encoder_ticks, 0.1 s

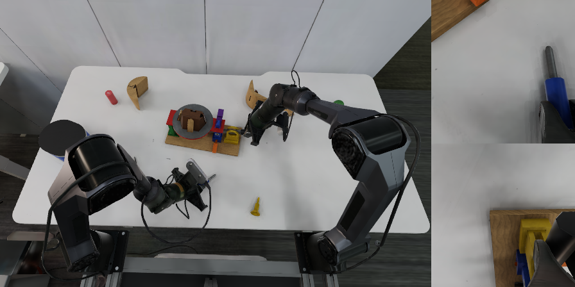R joints 19 116 -75 17 46 108, 367 -125 93, 5 29 -96, -98 18 1, 20. L joints -55 118 -24 -5 -38 2, 194 42 17, 39 -47 -79, -78 -63 0, 15. Camera -12 3 765, 44 -2 -90, 0 -100 2
2260,3364,1194,2244,2576,3275,20,1424,3392,1776,1995,1619,2067,15

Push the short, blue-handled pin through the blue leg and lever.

2260,3364,1194,2244,2576,3275,0,1423,3318,1780,1984,1687,2077,0
